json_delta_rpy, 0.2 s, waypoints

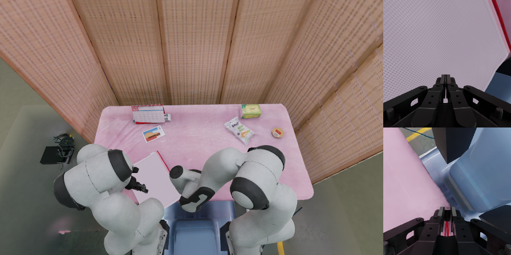R 183 28 31, -13 -23 -97, -85 52 -1, 10. L 221 302 25, -13 -56 -82, -17 -80 57, 1. Camera -92 34 1256, 52 0 -85, 2 -100 1

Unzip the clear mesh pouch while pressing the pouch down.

{"right": {"position": {"x": 37.4, "y": 25.6, "z": 6.2}, "rotation": {"roll": 0.2, "pitch": 0.0, "yaw": -0.3}, "grip": 0.00}, "left": {"position": {"x": -3.0, "y": -0.2, "z": -6.8}, "grip": 0.00}}
